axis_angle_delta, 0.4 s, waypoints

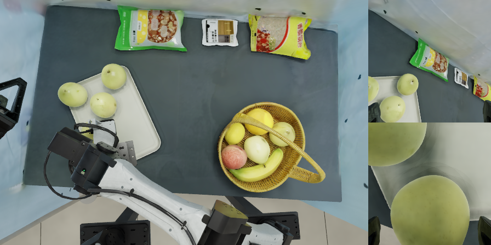R 241 220 70, -1 20 -98, 16 -97 -20, 88. L 368 316 332, 80 -27 -53, 13 -79 60, 92. Camera 268 24 711, 10 -3 -99, -5 -100 2

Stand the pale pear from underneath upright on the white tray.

right position: -1.5 -2.5 4.6; rotation: -0.09 -0.60 0.79 6.4; gripper: 8.9
left position: 0.0 0.0 0.0; rotation: 0.70 -0.19 -0.68 0.1; gripper: 9.3
